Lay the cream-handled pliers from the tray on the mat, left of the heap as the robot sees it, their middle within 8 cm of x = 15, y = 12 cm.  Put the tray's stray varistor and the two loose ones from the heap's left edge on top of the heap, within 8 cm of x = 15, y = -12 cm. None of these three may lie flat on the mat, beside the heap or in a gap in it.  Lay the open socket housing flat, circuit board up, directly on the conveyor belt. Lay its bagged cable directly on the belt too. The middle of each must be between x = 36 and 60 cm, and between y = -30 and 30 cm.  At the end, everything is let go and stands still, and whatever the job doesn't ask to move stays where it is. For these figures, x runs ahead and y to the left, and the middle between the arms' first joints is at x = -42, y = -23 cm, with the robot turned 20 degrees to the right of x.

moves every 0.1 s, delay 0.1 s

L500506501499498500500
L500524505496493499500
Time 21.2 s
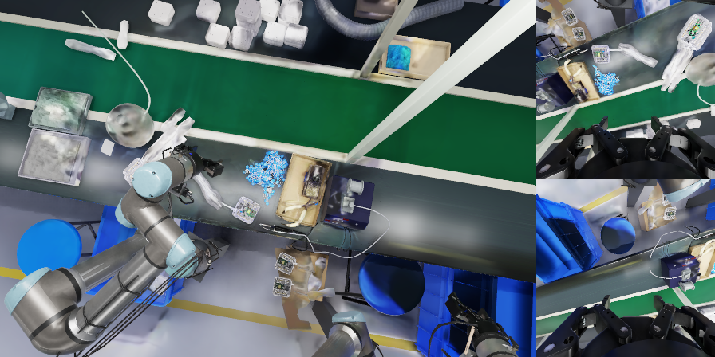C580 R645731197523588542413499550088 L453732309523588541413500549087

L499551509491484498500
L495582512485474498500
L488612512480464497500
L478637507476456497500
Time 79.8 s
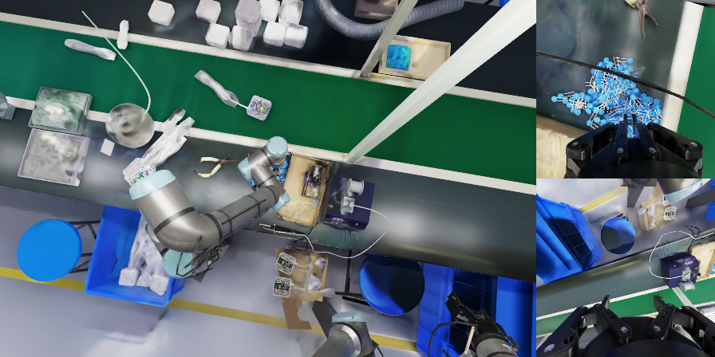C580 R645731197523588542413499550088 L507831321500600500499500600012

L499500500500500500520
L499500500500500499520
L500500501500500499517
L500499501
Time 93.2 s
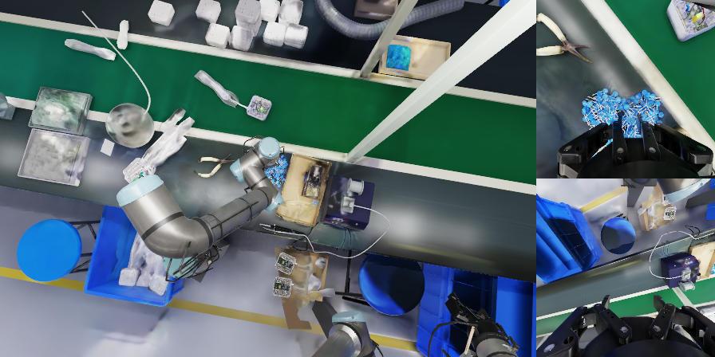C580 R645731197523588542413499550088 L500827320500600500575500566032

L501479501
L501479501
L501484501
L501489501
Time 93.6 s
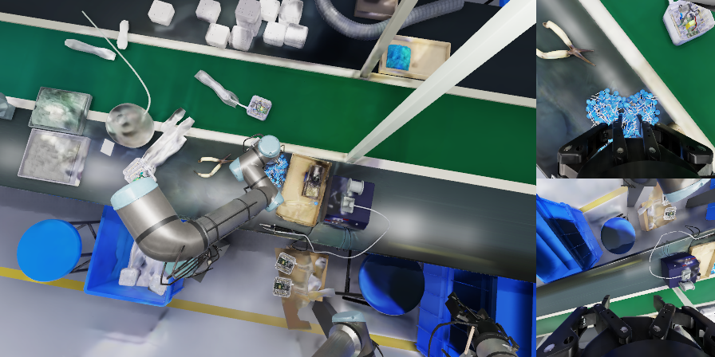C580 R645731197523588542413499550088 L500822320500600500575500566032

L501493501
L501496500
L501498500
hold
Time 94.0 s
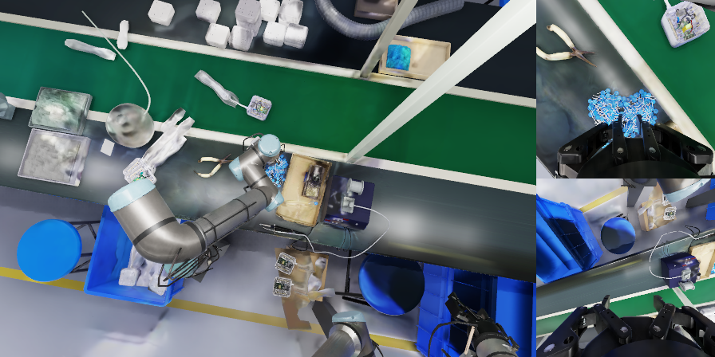C580 R645731197523588542413499550088 L500820320500600500575500566032

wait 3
L503501499500499500500
L510501495500497500500
L521501490500493499500
L534502483500490499500
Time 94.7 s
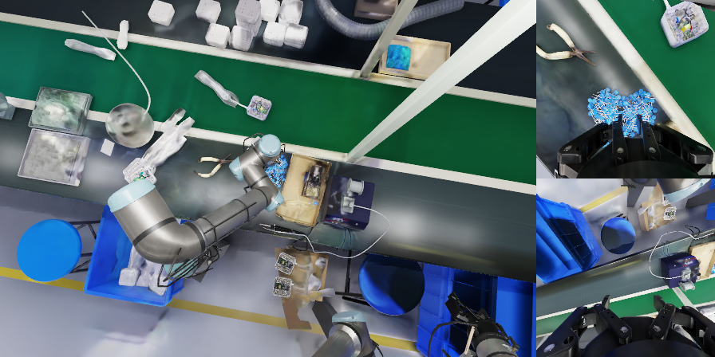C580 R645731197523588542413499550088 L501820319500600500575500566032

L547502474500486499500
L558502466499482498500
L567502458499479498500
L573502450499477498500
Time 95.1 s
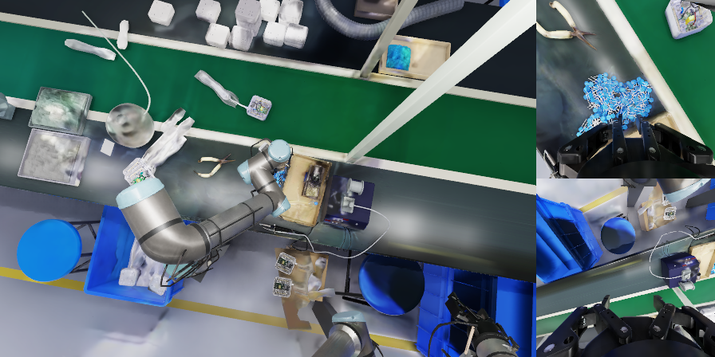C580 R645731197523588542413499550088 L512820314501600500567499574032

L576502443499476498500
L576503438499475498500
L573503435498475498500
L568503434498476498500
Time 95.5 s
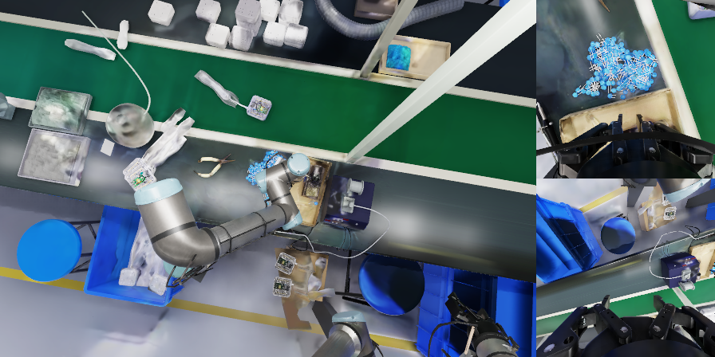C580 R645731197523588542413499550088 L530820301503600500551498586032

L561503436498478499500
L553503441498481499500
L543502450498484499500
L531502463499488499500
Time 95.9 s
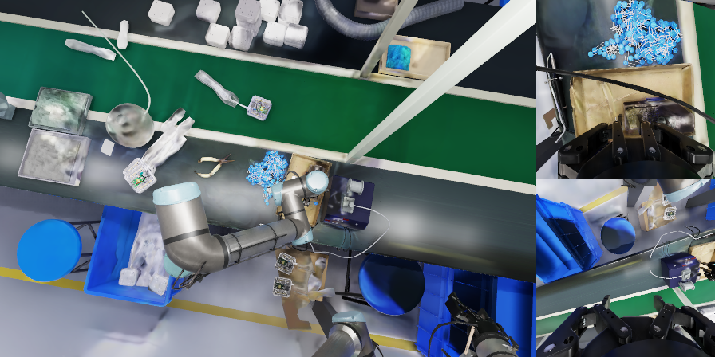C580 R645731197523588542413499550088 L545821286504600499534499594032

L519502476499492500500
L511501486500496500500
L505501493
L502501497
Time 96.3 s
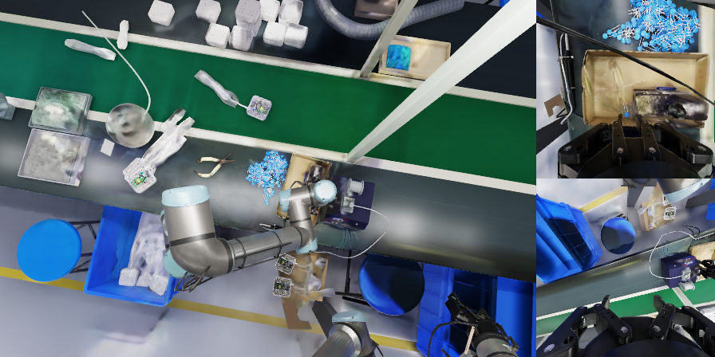C580 R645731197523588542413499550088 L551821279505600499527500596032

hold
hold
hold
hold
L501506499500499500486
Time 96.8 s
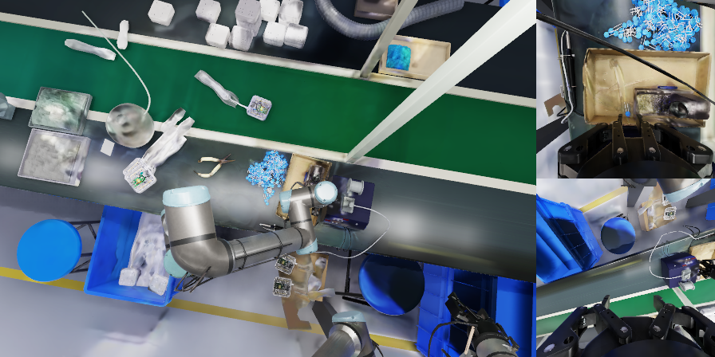C580 R645731197523588542413499550088 L551821278505600499526500596032

L502510498500498500486
L503515498500498500486
L502519498
L500522499499498500493
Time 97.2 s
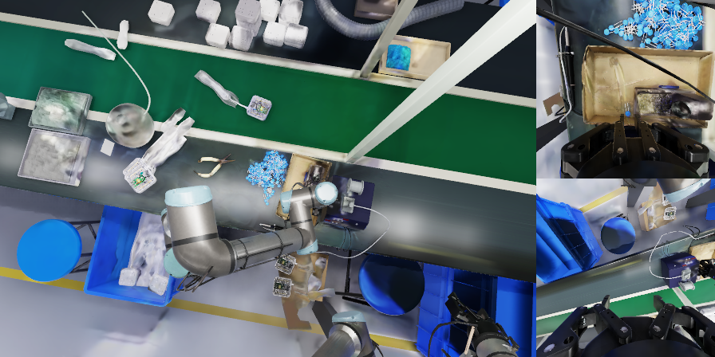C580 R645731197523588542413499550088 L552823278505600499525500597021

L500524499
L499519499
L499519499
L499520500
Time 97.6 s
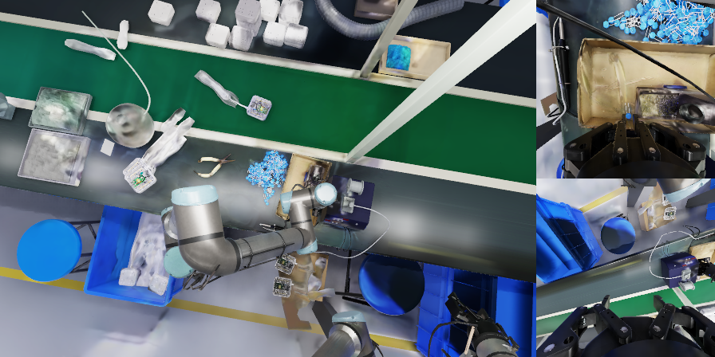C580 R645731197523588542413499550088 L552828278505600499524500597018

L498517500
L498515500
L498512500
L498510501
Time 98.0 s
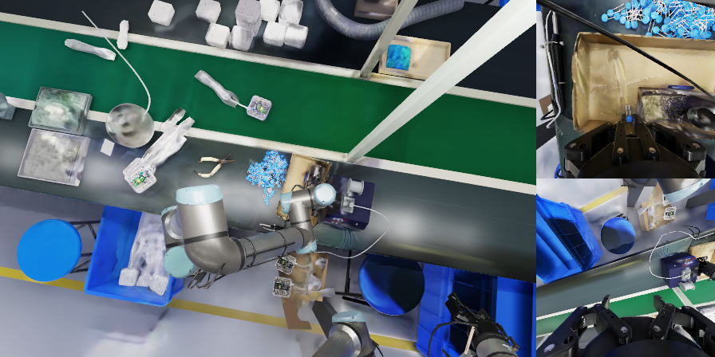C580 R645731197523588542413499550088 L552832277505600498524500597018

L498507501
L499505501
L499503501
L499502501
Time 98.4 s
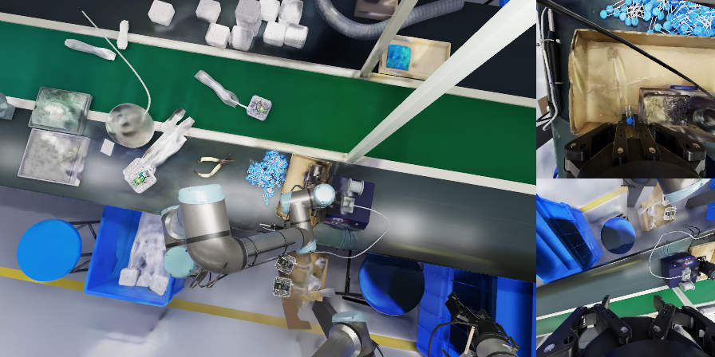C580 R645731197523588542413499550088 L552834277505600498524500597018

L498501501500500500482
L499500501500500500482
L499500501500500500482
hold
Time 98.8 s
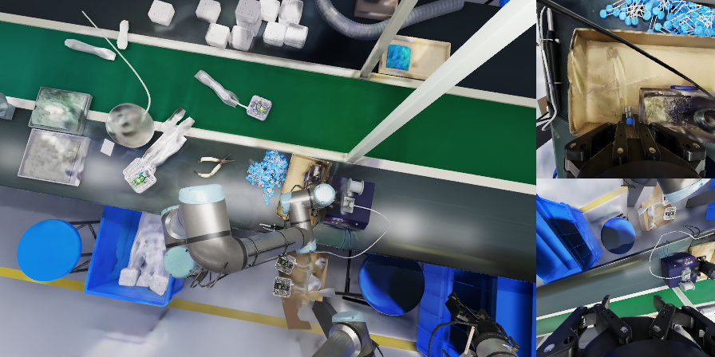C580 R645731197523588542413499550087 L552834278505600498524500597017

L499500500500500500488
L499500500500500500488
L499500500500500500488
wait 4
L500494499
L500488499
L500486499
L501481500
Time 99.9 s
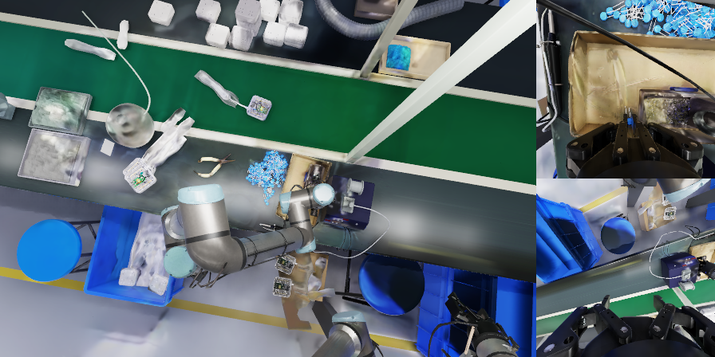C580 R645731197523588542413499550087 L551834278505600498524500597012

L503478500
L503476500
L503480500
L502480500
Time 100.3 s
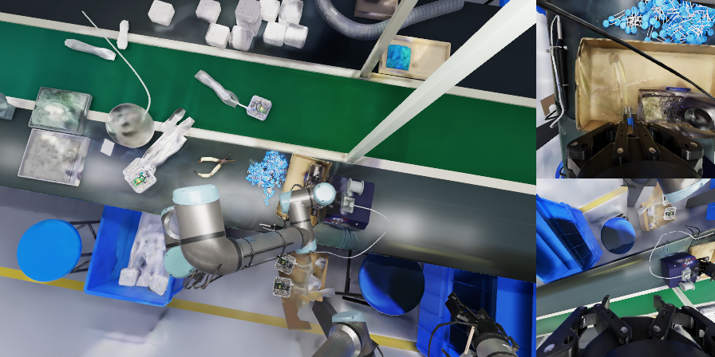C580 R645731197523588542413499550087 L551830278505600498524500597012

L502479500
L502477500
L502481500
L502480500
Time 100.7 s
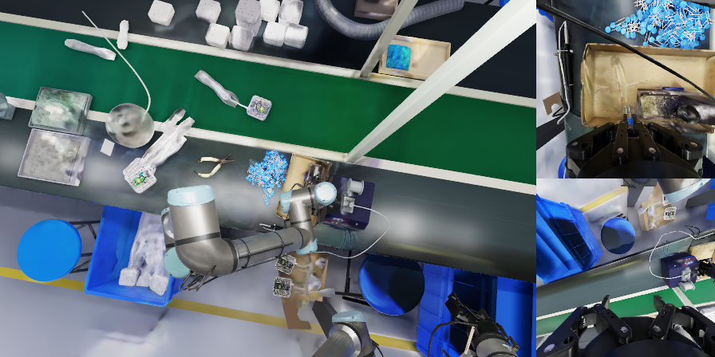C580 R645731197523588542413499550087 L551825278505600498524500597012

L502479500
L503483500
L503487500
L503492500
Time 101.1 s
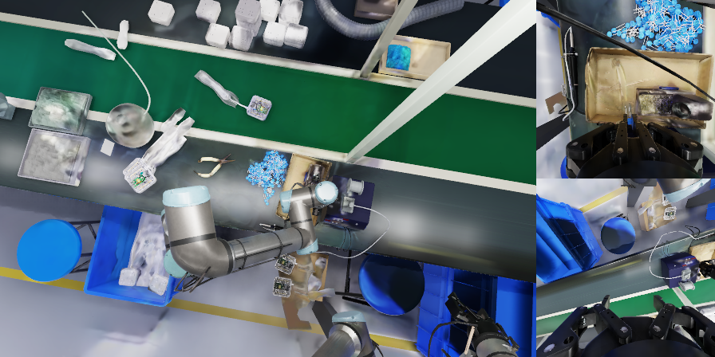C580 R645731197523588542413499550087 L551820278505600498524500597012

L502495500
L502497500
L502498500
L502499500
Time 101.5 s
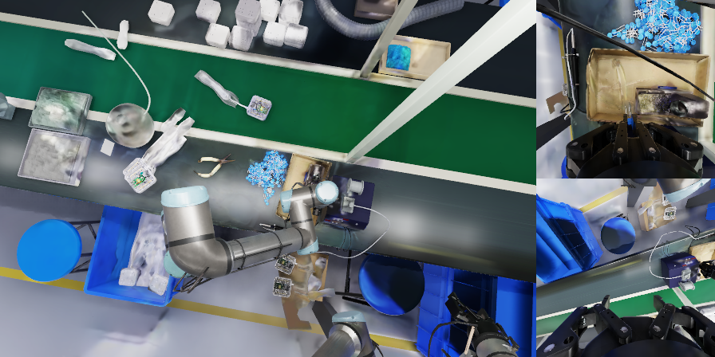C580 R645731197523588542413499550087 L552819278505600498524500597012

L501499499
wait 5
L484503514500498501490
L444507545501491502490
L390513578501482503490
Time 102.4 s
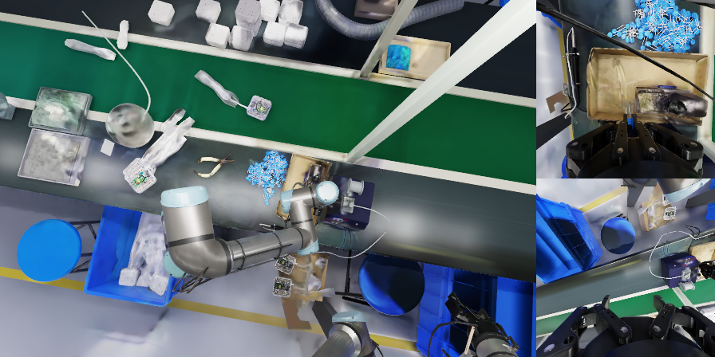C580 R645731197523588542413499550087 L552819278505600498524500597012

L398511572501483503490
L362515580501478504490
L393512557500484503490
L376514554500481503490
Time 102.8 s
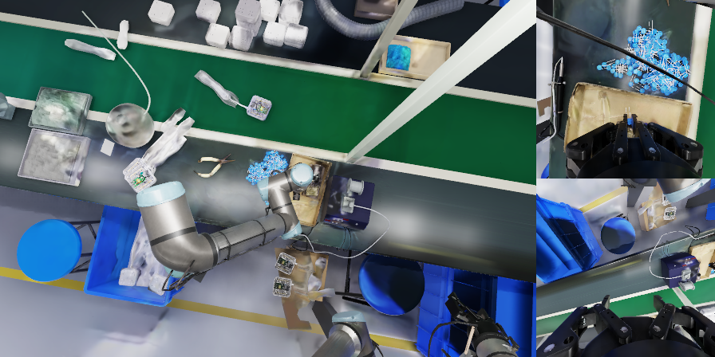C580 R645731197523588542413499550087 L526821296503600500509500600012

L389513541500484503490
L415510528500488502490
L444507517500492502490
L469504508500495501490
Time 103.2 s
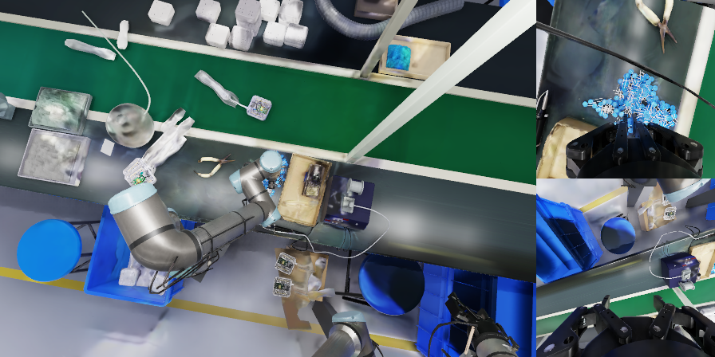C580 R645731197523588542413499550087 L501824307500600500496500600012

L484502504
L492501502
L496501501
L498500501
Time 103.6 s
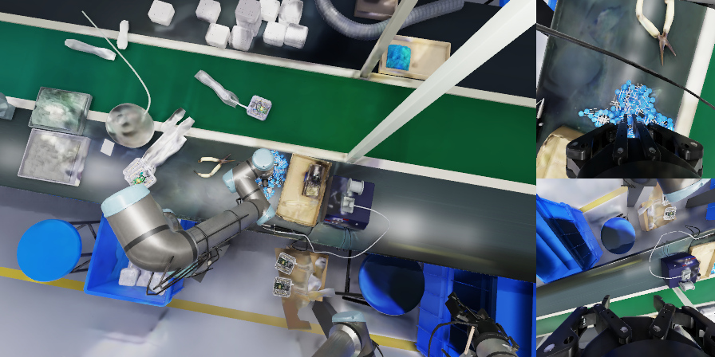C580 R645731197523588542413499550087 L495825308500600500493500600012

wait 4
L501502499
L501505499
L501507500
L501508499
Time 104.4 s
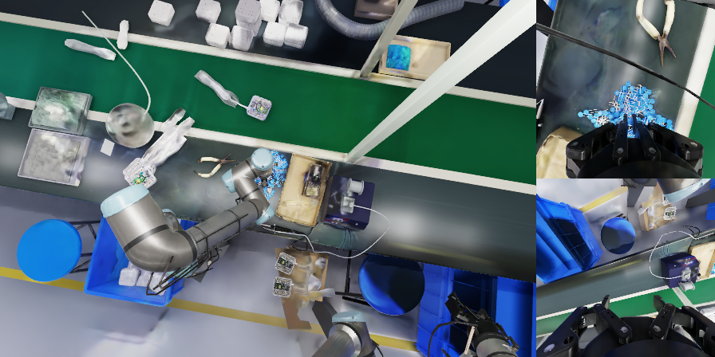C580 R645731197523588542413499550087 L494825309500600500492500600012

L500509499
L500508499
L500508499
L500506499
